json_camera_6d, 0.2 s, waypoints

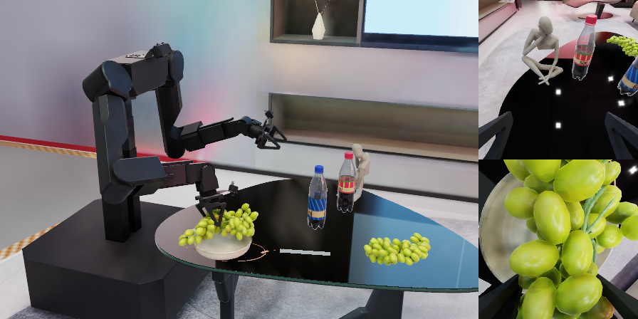R -84 205 1777, 19 98 9, 40 1 -91, 72. L 167 -66 2161, 88 45 -17, -33 31 -89, 99. Camera 893, 0 -94 -34
{"right": {"position": [-0.084, 0.205, 1.777], "rotation": [0.895, -0.210, 0.393, 0.404, 0.008, -0.915], "gripper": 0.072}, "left": {"position": [0.167, -0.066, 2.161], "rotation": [0.348, -0.836, -0.424, -0.334, 0.312, -0.890], "gripper": 0.099}}

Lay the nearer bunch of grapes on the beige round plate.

{"right": {"position": [-0.084, 0.205, 1.777], "rotation": [0.895, -0.210, 0.393, 0.404, 0.008, -0.915], "gripper": 0.095}, "left": {"position": [0.178, -0.056, 2.151], "rotation": [0.344, -0.839, -0.421, -0.332, 0.311, -0.891], "gripper": 0.099}}
